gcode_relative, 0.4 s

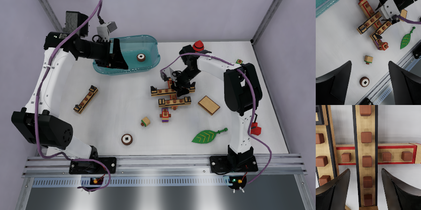R 360 -80 51, -7 54 -84, 100 9 -2, 51. L 325 162 297, 38 -66 -65, -51 -74 45, 63. Camera -165 17 872, 48 0 -88, -1 -100 -1

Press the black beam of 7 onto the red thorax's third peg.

T1 G91 G1 X0.0 Y0.0 Z0.0 A0.0 B0.0 C0.0 S51.3
T2 G91 G1 X0.0 Y0.0 Z0.0 A0.0 B0.0 C0.0 S62.9
